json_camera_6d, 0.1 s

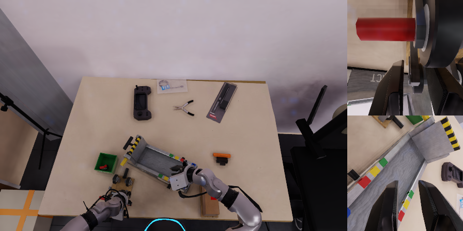R -4 233 913, -69 7 72, -23 -96 -14, 23. L -216 353 1012, 11 -2 99, -98 -18 10, 24. Camera 1099, -1 -48 -88
{"right": {"position": [-0.004, 0.233, 0.913], "rotation": [-0.680, 0.263, -0.685, -0.234, -0.962, -0.137], "gripper": 0.023}, "left": {"position": [-0.216, 0.353, 1.012], "rotation": [-0.177, 0.984, 0.036, -0.978, -0.180, 0.105], "gripper": 0.024}}

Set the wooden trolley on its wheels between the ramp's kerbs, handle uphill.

{"right": {"position": [-0.020, 0.237, 0.890], "rotation": [-0.702, 0.065, -0.709, -0.160, -0.985, 0.068], "gripper": 0.022}, "left": {"position": [-0.215, 0.352, 1.012], "rotation": [-0.179, 0.983, 0.036, -0.978, -0.181, 0.105], "gripper": 0.000}}
